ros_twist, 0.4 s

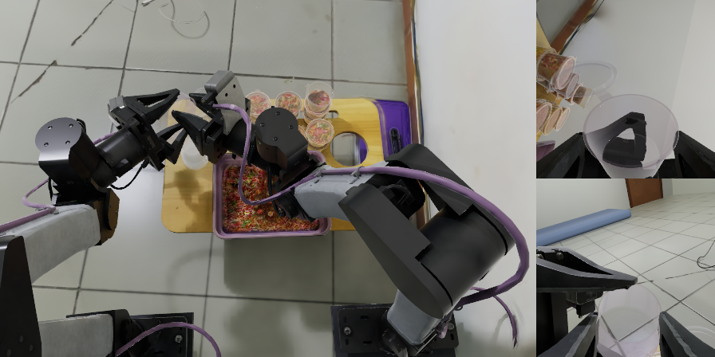R 359 110 174, 56 83 -6, 80 -55 -23, 39. L 358 125 168, 68 -72 -14, 38 18 91, 58. Camera 60 1 727, 30 -3 -95, -4 -100 2

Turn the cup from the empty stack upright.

right_twist: {linear: {x: 0.000, y: 0.000, z: 0.000}, angular: {x: 0.00, y: 0.00, z: 0.00}}
right_gripper: {position: 0.037}
left_twist: {linear: {x: 0.004, y: -0.003, z: 0.003}, angular: {x: 0.00, y: 0.02, z: 0.00}}
left_gripper: {position: 0.050}
